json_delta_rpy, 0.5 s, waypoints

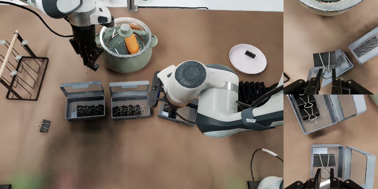R 329 -158 109, 22 -7 -97, 94 -24 23, 20. L 460 167 201, -25 5 -97, -52 -85 9, 21. Camera -8 2 863, 45 -4 -89, -2 -100 4

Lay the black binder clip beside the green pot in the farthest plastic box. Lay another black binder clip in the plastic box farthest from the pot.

{"right": {"position": {"x": 8.1, "y": 0.8, "z": -43.7}, "rotation": {"roll": 0.3, "pitch": 0.1, "yaw": 0.1}, "grip": 0.00}, "left": {"position": {"x": 0.0, "y": -0.4, "z": 0.2}, "grip": 0.00}}
